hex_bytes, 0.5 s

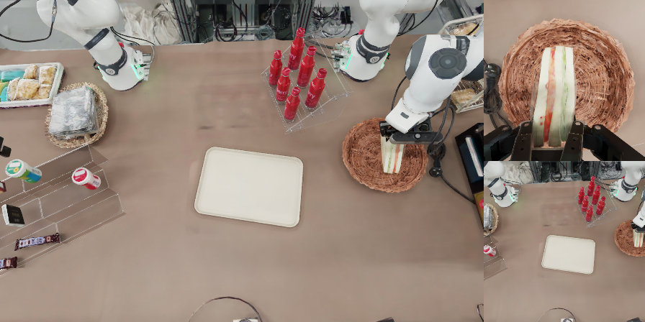R 480 792 393, 19 98 -3, -98 19 12, 37. Camera 950, -3 93 37, 100 4 0

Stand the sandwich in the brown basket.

7F0855A298097EF800FFF
